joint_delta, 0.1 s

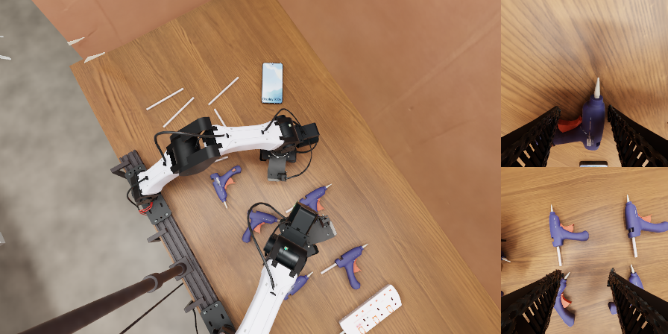R joints 30 96 73 -51 15 37, 348 -105 130, 40 -8 -91, -16 -99 2, 62. L joints -16 131 102 -60 -2 109, 427 142 22, 1 2 -100, -83 56 0, 63. Camera 218 -18 999, 11 17 -98, 85 -52 1

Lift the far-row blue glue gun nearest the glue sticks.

R500500500500500500501 L507504479507510501499
